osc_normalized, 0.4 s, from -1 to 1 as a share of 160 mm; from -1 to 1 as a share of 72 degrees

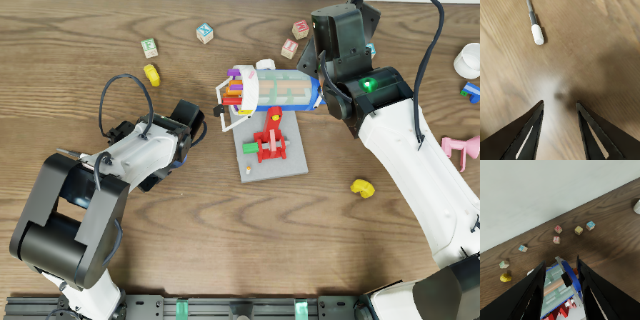R 450 -144 253, 75 -10 -66, -32 -92 -23, 43. L 289 219 27, 8 48 -87, 79 -57 -23, 48. Camera 40 33 856, 32 -3 -95, 0 -100 4

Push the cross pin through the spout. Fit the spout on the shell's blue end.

[0.288, -0.614, -0.188, 0.189, 0.105, -0.250, 0.13, 0.031, 0.246, 0.036, 0.200, -0.252, 0.134, 0.03]
